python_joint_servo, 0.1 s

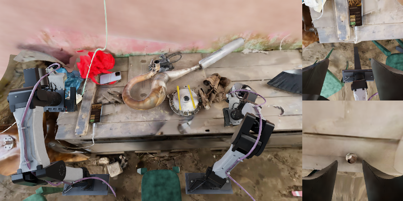R joints -31 109 70 -40 -11 -35, 307 -482 17, 25 6 -97, 10 -99 -4, 51. L joints 10 85 110 -86 6 11, 277 350 314, 48 -1 -88, -3 -100 0, 87. Camera -88 -38 981, 51 1 -86, -1 -100 -2
right.servo_j([-0.538, 1.908, 1.218, -0.691, -0.184, -0.617])
right.gripper.move(0.051)
left.servo_j([0.179, 1.485, 1.918, -1.509, 0.097, 0.187])
left.gripper.move(0.087)

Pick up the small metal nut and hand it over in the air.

right.servo_j([-0.524, 1.919, 1.223, -0.657, -0.153, -0.600])
